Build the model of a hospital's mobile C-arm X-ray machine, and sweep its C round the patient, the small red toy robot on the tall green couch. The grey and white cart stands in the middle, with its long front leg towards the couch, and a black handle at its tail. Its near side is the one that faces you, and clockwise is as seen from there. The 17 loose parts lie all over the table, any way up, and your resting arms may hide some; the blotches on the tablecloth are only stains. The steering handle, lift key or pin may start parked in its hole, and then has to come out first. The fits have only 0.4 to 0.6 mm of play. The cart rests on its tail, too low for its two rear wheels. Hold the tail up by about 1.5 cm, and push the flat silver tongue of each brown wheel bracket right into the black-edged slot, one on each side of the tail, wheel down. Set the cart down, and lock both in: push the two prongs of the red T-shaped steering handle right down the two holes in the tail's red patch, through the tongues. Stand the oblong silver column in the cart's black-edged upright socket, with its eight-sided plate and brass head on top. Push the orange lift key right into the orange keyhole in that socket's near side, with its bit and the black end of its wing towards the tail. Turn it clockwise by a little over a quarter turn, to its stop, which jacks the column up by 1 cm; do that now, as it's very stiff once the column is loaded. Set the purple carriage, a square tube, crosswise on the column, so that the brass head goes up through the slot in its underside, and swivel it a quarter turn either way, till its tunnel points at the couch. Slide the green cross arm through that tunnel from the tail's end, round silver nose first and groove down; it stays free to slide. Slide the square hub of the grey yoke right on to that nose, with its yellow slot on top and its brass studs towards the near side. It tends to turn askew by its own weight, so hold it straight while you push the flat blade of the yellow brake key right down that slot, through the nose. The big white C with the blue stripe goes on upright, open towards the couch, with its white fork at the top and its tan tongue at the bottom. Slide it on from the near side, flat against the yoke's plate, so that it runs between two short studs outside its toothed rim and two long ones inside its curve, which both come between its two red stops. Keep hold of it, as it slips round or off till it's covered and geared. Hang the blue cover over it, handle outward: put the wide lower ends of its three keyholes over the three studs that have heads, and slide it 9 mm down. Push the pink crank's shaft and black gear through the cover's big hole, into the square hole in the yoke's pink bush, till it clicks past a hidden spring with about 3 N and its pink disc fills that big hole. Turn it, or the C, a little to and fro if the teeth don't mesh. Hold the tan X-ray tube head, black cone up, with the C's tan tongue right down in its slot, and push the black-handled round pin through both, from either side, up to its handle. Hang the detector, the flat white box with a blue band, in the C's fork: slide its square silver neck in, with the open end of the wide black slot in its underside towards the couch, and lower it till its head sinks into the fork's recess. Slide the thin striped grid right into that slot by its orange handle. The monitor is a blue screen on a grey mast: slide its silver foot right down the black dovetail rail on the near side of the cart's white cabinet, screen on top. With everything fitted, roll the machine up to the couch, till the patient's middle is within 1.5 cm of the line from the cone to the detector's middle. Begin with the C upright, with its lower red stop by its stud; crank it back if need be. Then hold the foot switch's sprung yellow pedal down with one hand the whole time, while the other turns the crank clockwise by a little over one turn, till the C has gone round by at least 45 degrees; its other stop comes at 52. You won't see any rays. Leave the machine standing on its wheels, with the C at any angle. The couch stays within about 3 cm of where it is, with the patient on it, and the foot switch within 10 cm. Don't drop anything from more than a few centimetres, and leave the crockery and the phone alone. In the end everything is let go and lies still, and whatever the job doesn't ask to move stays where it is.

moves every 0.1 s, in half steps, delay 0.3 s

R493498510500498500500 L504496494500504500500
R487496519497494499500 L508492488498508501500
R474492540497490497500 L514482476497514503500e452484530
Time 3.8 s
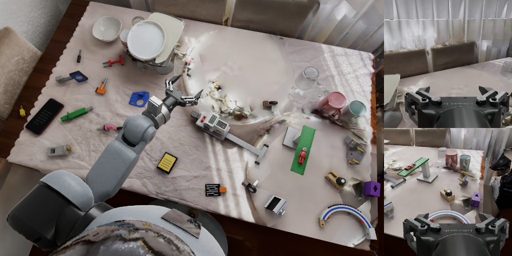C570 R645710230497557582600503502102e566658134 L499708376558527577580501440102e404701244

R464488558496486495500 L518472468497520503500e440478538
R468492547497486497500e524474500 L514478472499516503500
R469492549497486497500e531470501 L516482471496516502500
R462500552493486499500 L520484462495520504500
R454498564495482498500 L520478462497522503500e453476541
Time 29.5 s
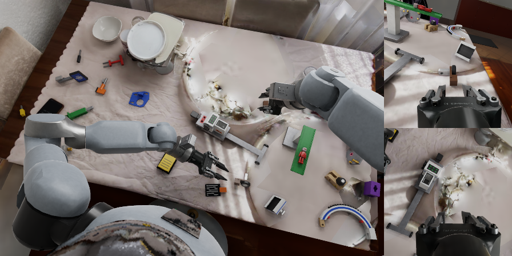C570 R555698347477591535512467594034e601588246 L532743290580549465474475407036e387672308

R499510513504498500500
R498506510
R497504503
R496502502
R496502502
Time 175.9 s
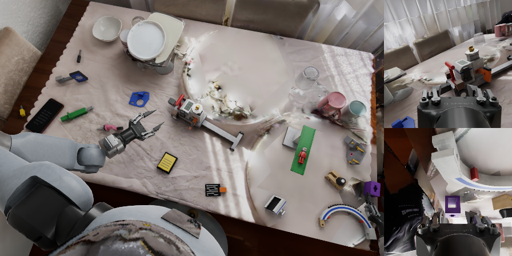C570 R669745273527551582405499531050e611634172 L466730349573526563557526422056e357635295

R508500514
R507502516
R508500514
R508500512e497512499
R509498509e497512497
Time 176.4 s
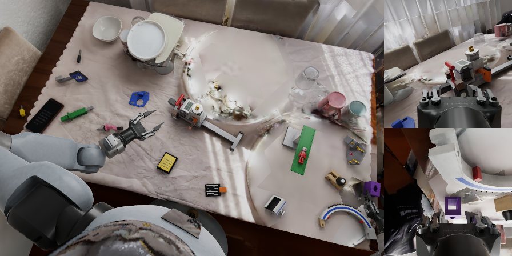C570 R670747276527551582405499531050e611637174 L466730349573526563557526422056e357635295

R504500505
hold
R502500499500500500460
R502500499500500500460
R502500499500500500461
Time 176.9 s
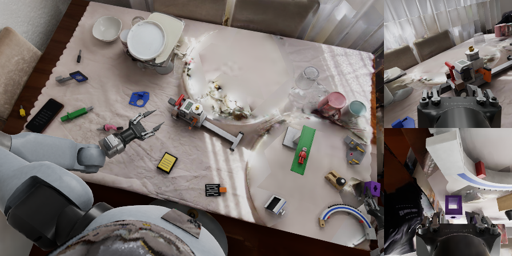C570 R671746278527550582405499532050e611639175 L466730349573526563557526422056e357635295

R503498501500500500468
R503498501500500500468
R503500501500500500467
R503500501
R500498500
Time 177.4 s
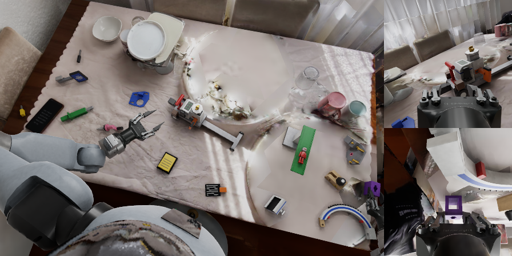C570 R671747278527550582405499531034e611639175 L466730349573526563557526422056e357635295

hold
hold
R504500498
R504500498
hold
hold
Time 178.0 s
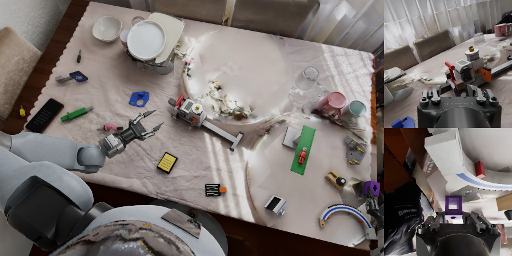C570 R671747278527550582405499531034e611638174 L466730349573526563557526422056e357634295

hold
R502492499 L506490499504502500500
R502486499 L512480497508504503500
R497468503501500502490 L526458495515508504500
R491450510503500503490 L541438495522512505500
R476428520509500509490 L552424494529514507500
R459420525514498516490 L558416492532516508500
R439412536518496520490 L561416490534516507500
R429414538519498527490 L561418490535516509500
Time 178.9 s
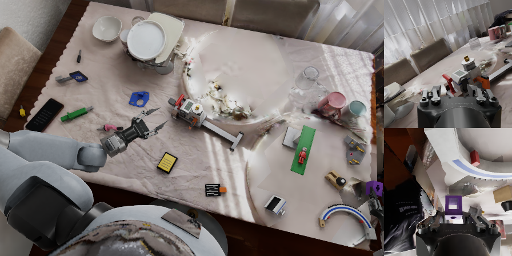C570 R669739278525550583405495532034e610633171 L473719348577520561549542424056e357632296

R420414542522496530490 L559426491533516510500
R418416543522496530490 L559426491534518507500
R418422541522496530490 L561430488534518507500
R416420542522496530490 L559434491533516510500
R415424540522496530490 L559434491535518509500
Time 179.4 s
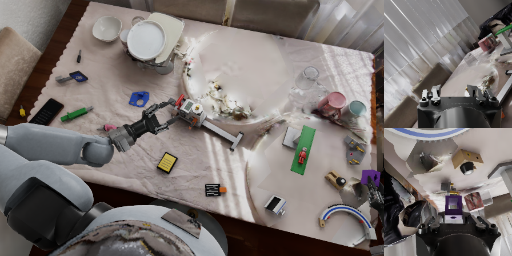C570 R652719287513541590410467528034e608624164 L487700345585510552533568434056e358629298

R414424543522496530490 L559432491534518507500
R412428544523496531490 L558436492535516509500
R412428544523496531490 L559436489535516509500
R424438536520498526490 L551446491529514507496
R435446531519498522490 L543452494524514505500
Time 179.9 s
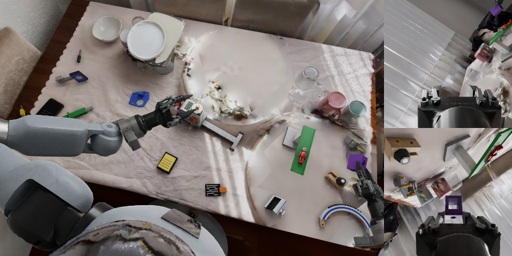C570 R631701296502525597423439517034e607621161 L502685342591504540516588455056e358631298

R440452527516496521490 L539460494522512505500
R440456527516496521490 L539458494524512505500e505530498
R438454528516498521490 L541460493524512505500
R438458528515498519490 L537460494522510505500
R437458526516496521490 L537462494522510505500
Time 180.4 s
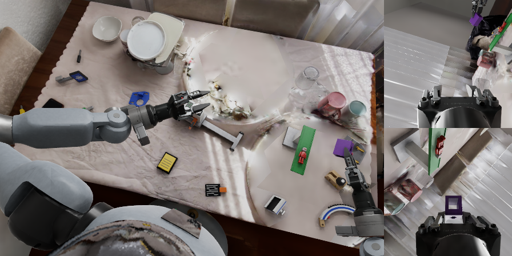C570 R616689304497509600438422505034e607621162 L514675340596502529506597475053e360636299

R438460528514496522490 L541458493524512505500
R439464525514498522490 L539462494522512505500
R439462525516498521490 L538464496524510505500
R435462527514496522490 L540464495524512505500
R439464525514496522490e500542509 L537468494522512505500
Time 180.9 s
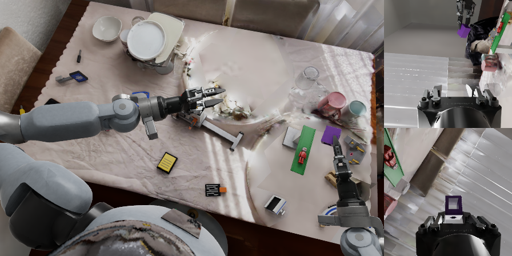C570 R602678311496495600453412494034e608625164 L523666338598503519498600495053e363644300

R439462525516498521490e498550510 L536470497522510505500
R441464524515498524490 L540472495522512505500
R440464522514496522490 L538474496522512505500
R441462524516498521490 L537478499525510506500
R438464528517498523490 L540480495525510506500
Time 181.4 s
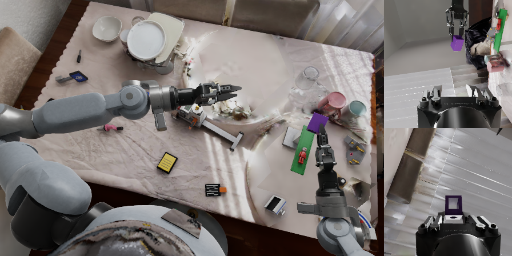C570 R589671316496483599469406483034e609634168 L532659336599505510494599514053e369652304

R441466524516498521490 L537480494520510506500
R443470523516498521490 L534486498518510505500
R443474523516498521490e478580529 L532490499515508504500
R446476522513498520490e474580525 L529494500512506503500
R471484513508500514490 L517496499507504501500
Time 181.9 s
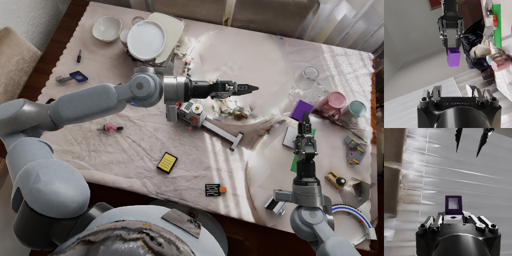C570 R574662323500469595490406469034e608648176 L543654335600510501491593537053e379659311

R476486511509500509490 L510498502504500500500
R476488511509500509490 L507500501
R474490511507498510490 L508498499503502501500
R480494509506498508490 L506500499
R484494507505500506490e477536502 L505500502
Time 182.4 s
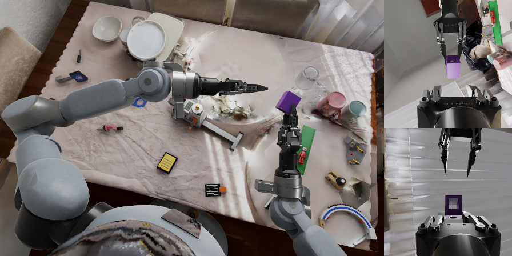C570 R564658327504461592502408461034e604662181 L547653334599511499490590543053e384661314

R485496505504500505490e475536498 L504500500
R488494503504500505490
R489494505504500505490
R487494506504500505490
R493496503
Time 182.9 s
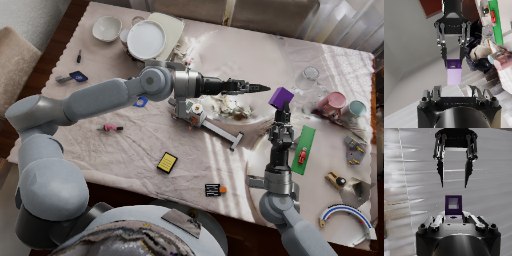C570 R560657329505458590507410457034e600670183 L549653334599511498491590543053e386662315

R496498502e486516493
Re487512490
hold
hold
hold
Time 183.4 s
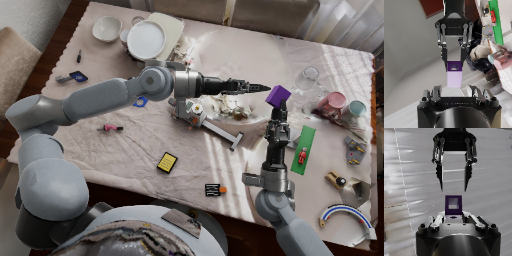C570 R559657330506456590509411456034e597673184 L549653334599511498490590543053e386662315

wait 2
L507502501
L512502501
L509502500
L509502500
L513502499
L515502500
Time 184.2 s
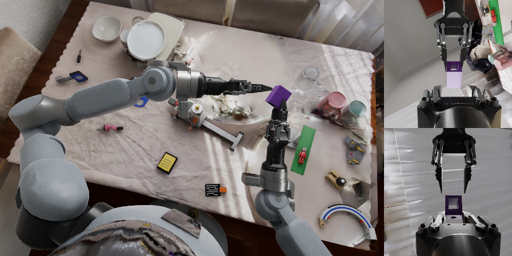C570 R559656330506456590509411456034e597673184 L550653334599511498491590543053e388663315

L514502502
L514502502
L512502501
L512502501
L513502501
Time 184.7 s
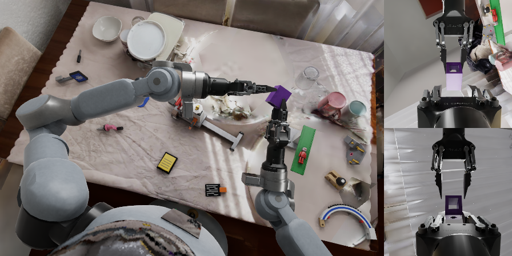C570 R559656330506456590509411456034e597673184 L554654334599512498490590544053e391665316

L513500501
L514500502
L511502504
L512502501
L513502501
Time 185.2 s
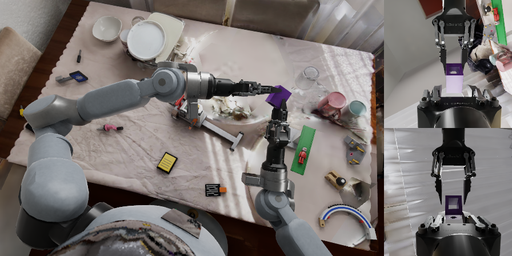C570 R559656330506456590509411456034e597673184 L557654334599512498490590544053e394666317

L515500500
L512500501
L510500502
L508500503
L505500502
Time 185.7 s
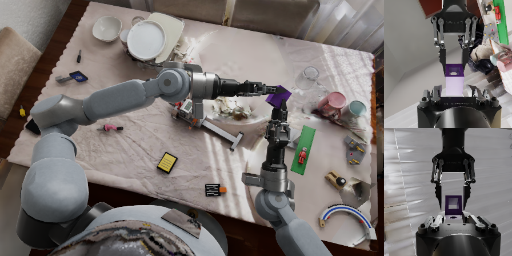C570 R559656330506456590509411456034e597673184 L560655334599512498490590543053e397668318

hold
L501500502502500499460
L499500503502500499460
L500500500500500500460
L500500500500500500467
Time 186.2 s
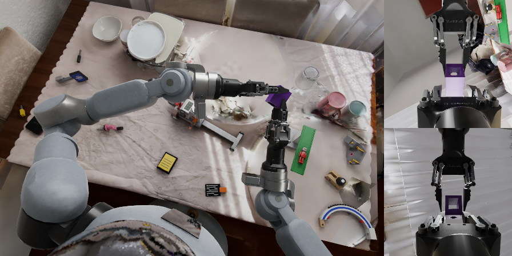C570 R559656330506456590509411456034e597673184 L561655334599512498490589544048e399669319

L500500500500500500467
L500500500500500500467
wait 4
R499498498500500500516
R499498498500500500516
R500500500500500500514
R502502499500500500505
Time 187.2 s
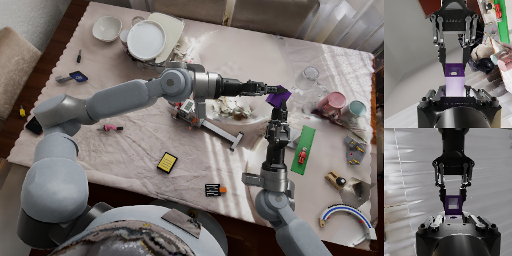C570 R559657330506456590509411456034e597673184 L561655334599511498491589544034e399669319

hold
hold
hold
R501504497
R501506493
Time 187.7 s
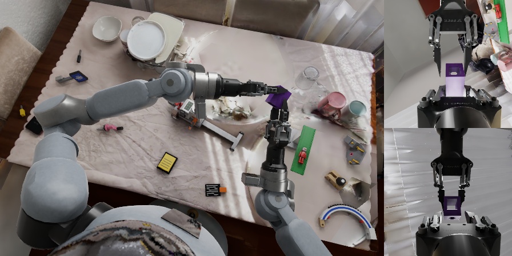C570 R558656330506456589509411455049e597673183 L561655334599511498491589544034e399669319

R500512480
R498516470
R495522460e485498456
R493524455e481498452
R499522463 L495502502501500502490
R498514477 L489502505502498505490
R500506489 L474506510505496515490
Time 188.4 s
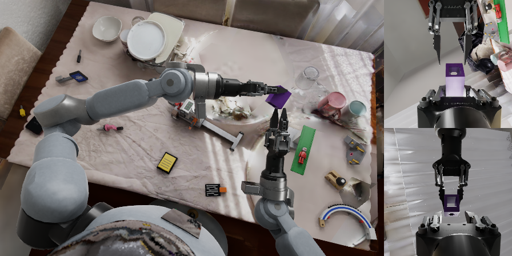C570 R558659323506455589509411455049e596672178 L561655334599511498491589544034e399668319

R498502496 L465506511507496521490
Re486508489 L455512516511496526490
Re485510487 L446520517514494531490
L444526521515494533490
L446530517515494533490
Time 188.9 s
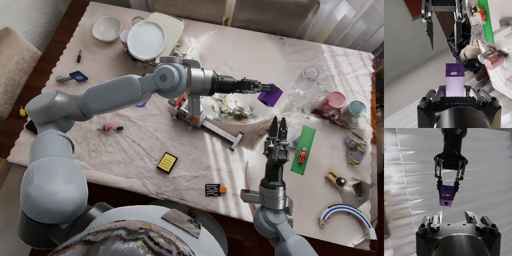C570 R558662319506456589509411455049e594672173 L554659338596527503475584548034e395663320

L468522508508498518490
L469522505507498516490
Re487508490 L454540514510494528490
Re484510489 L467524510507496521490
L470524507506498519490
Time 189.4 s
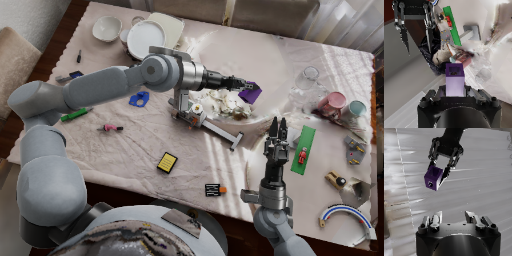C570 R558662319506456590509411455049e592673172 L543665343588547511455572553034e390655322

L456542515510496526490
L467530510509498520490
L467530508509498520490
L456542515510494526490
Re487508490 L467534510506496519490
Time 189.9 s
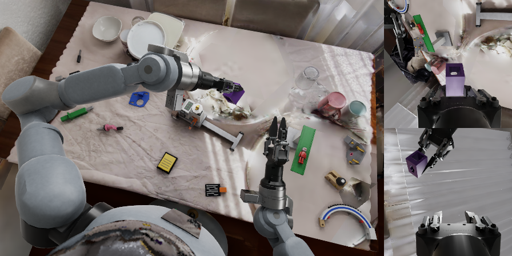C570 R558662319506456590509411456049e590674171 L532674347574564519438554556034e389651324

Re484510489 L468534508506498519490
L456544515510496526490
L467536510509496520490
L471536509509498520490
L460548513509496525490e508482512
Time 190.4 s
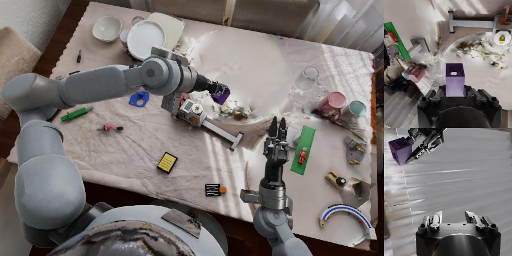C570 R558662319506456590509411456049e589675170 L523683352560576527426538556034e390649325

L465542511507496521490e506478513
Re488508492 L463546516507496521490
Re487508490 L463550516508496523490
L465552511507496521490
L482530504503498512490e504480509
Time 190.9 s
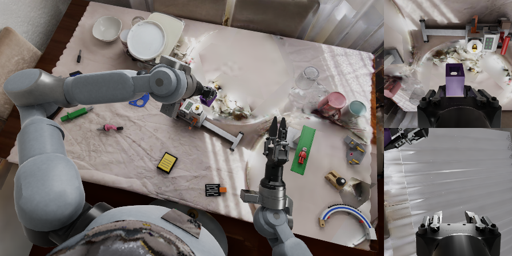C570 R558662319506456590509411456049e588676169 L513695356541583536418516556034e392646328

L487528501501498508490e502474510
L487526510503498507490
L485532505501498508490
L488524503503498507490
Re488506492 L492520501e503484507
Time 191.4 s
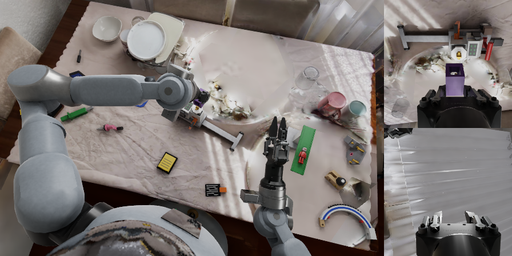C570 R558662319506456590509411456049e587677168 L508703358531586541416505554034e394644329

Re488508492 L496520500e501480508
L493516503501500502490
L495516502500500504490
L496514502
L497514499
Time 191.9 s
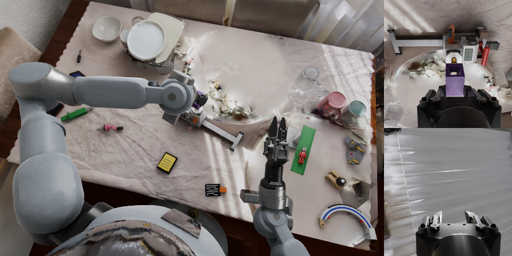C570 R558662319506456590509411456049e586677168 L505708359527586542415500553034e395643330

L499512498e500486504
L499508498e501484506
hold
hold
hold
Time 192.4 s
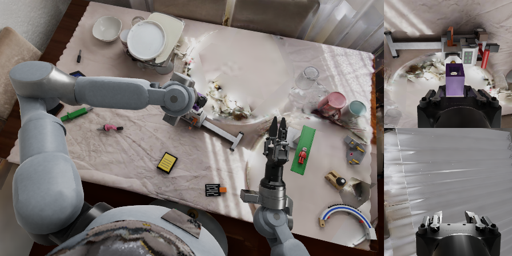C570 R558662319506456590509411456049e586677168 L505711359526587542416499554034e395642331

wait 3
L499504498
L501506497
L501510497
L501512497
L500514496
L501514497e504490505
L501514497e504486505
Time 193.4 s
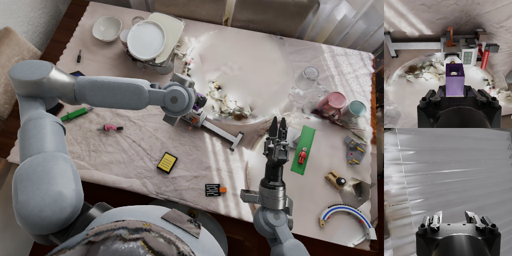C570 R558662319506456590509411456049e586677168 L505713359526587542415499553034e396641331

L500510500
L500508500
L502506499
L502506499
L502506499
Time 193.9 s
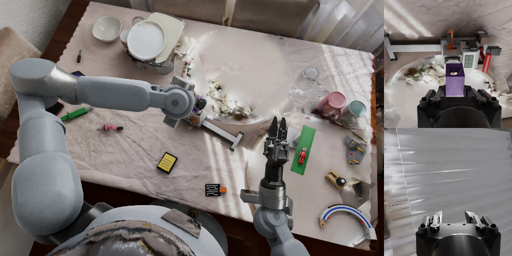C570 R558662319506456590509411456049e586677168 L505715359526587542415499553034e396640331

L500506500
L501508497e504490505
L501510497e504490505
L500510500
L501510502
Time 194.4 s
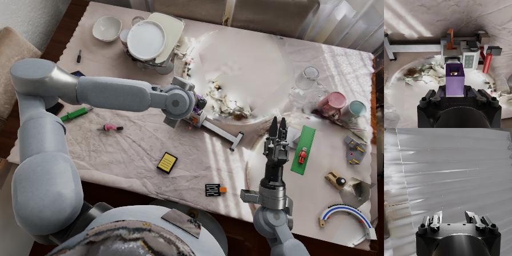C570 R558662319506456590509411456049e586677168 L505717359526587542415499553034e396640332

L500512500
L499514498
L499514498499498498490
L500512500
L499510498
